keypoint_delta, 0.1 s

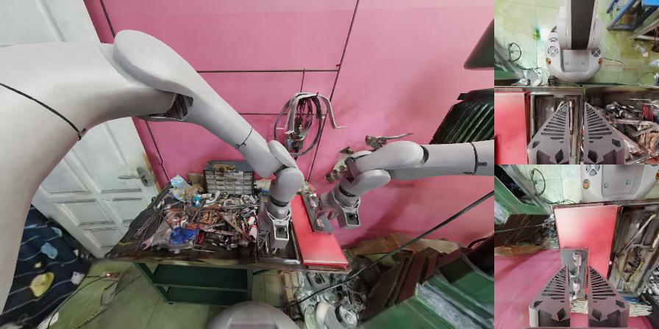R 335 510 412, 8 94 33, -99 5 10, 45. L 71 541 305, -10 99 1, -99 -10 2, 33. Base. Camera 649, 0 50 86, 100 0 0

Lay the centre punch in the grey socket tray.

R500500500504500500496500501 L498493495495499500504500499 B500500500
